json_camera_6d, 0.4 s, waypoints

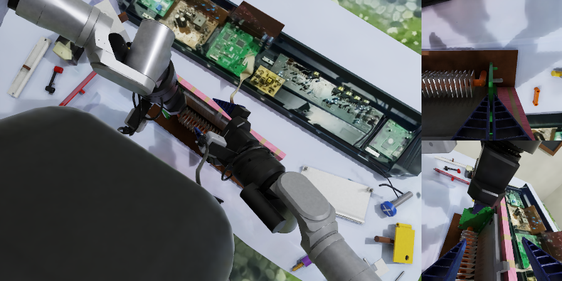R -11 -59 834, -61 -62 50, 53 -78 -32, 82. L -109 -94 905, -1 21 98, -80 -59 12, 6. Camera 989, 0 -18 -98
{"right": {"position": [-0.011, -0.059, 0.834], "rotation": [-0.586, -0.074, -0.807, 0.535, -0.784, -0.316], "gripper": 0.082}, "left": {"position": [-0.109, -0.094, 0.905], "rotation": [-0.603, 0.779, -0.173, -0.798, -0.591, 0.119], "gripper": 0.006}}

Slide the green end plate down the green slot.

{"right": {"position": [-0.010, -0.059, 0.835], "rotation": [-0.585, -0.075, -0.808, 0.536, -0.784, -0.315], "gripper": 0.084}, "left": {"position": [-0.109, -0.093, 0.913], "rotation": [-0.605, 0.777, -0.175, -0.796, -0.594, 0.116], "gripper": 0.000}}
